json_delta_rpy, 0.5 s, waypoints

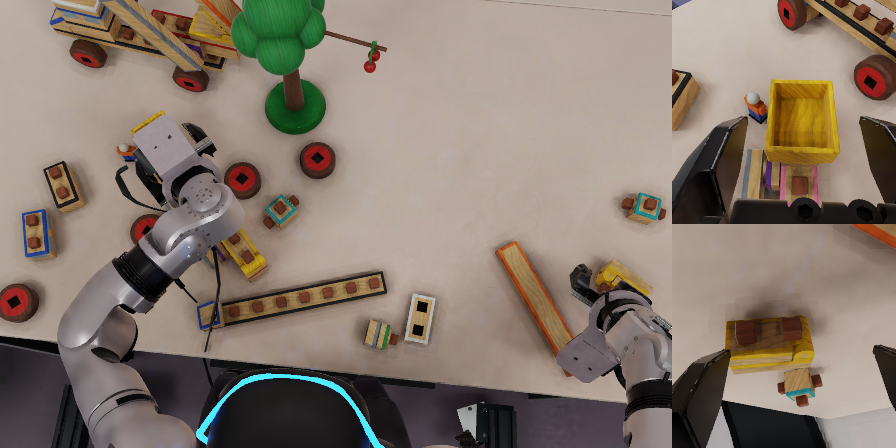R 253 -373 48, 44 -15 -89, 51 86 10, 84. L 390 222 105, 65 58 -50, 67 -74 1, 68. Camera 75 -31 917, 27 2 -96, 9 -100 0

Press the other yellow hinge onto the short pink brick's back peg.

{"right": {"position": {"x": 7.2, "y": -22.8, "z": -5.8}, "rotation": {"roll": -5.5, "pitch": 0.2, "yaw": -2.0}, "grip": 0.98}, "left": {"grip": 0.80}}
